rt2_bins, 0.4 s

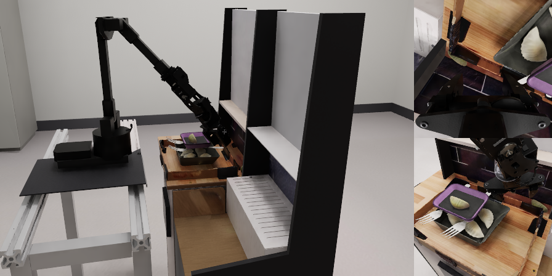R 300 -56 81, 55 -3 -84, -34 91 -25, 55. Camera 45 -1062 451, 20 92 -33, 98 -21 0

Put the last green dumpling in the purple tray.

0 140 115 123 146 119 81 0
